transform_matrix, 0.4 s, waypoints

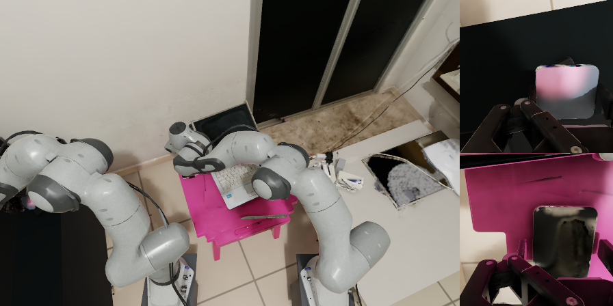R 468 271 176, 0 0 -100, -94 -34 0, 81. L 234 887 330, 0 0 -100, -98 -19 0, 65. Camera -190 40 1388, 53 3 -85, 1 -100 -2
right matrix: 0.337 -0.942 -0.004 0.468 -0.942 -0.337 -0.001 0.271 0.000 0.005 -1.000 0.176; gripper: 0.081
left matrix: 0.188 -0.982 0.002 0.234 -0.982 -0.188 0.000 0.887 0.000 -0.002 -1.000 0.330; gripper: 0.065

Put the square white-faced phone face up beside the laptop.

right matrix: 0.139 -0.963 -0.229 0.468 -0.971 -0.178 0.159 0.263 -0.194 0.200 -0.960 0.259; gripper: 0.080
left matrix: 0.171 -0.980 0.100 0.271 -0.939 -0.193 -0.286 0.733 0.300 -0.045 -0.953 0.338; gripper: 0.024
